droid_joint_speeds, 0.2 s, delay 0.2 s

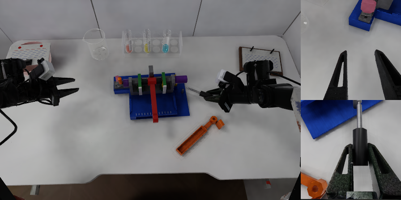R joints 3 120 -66 3 44 -48, 417 -191 45, 34 68 -65, 90 -44 1, 17. L joints 11 120 -70 5 -62 51, 430 266 102, 42 -82 -40, -89 -46 2, 34. Camera 68 17 696, 46 -1 -89, -1 -100 0

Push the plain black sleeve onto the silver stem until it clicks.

[0.07, -0.05, -0.08, 0.25, 0.04, -0.16, 0.97, 0.19, 0.07, 0.00, 0.02, 0.01, 0.08, 0.64]
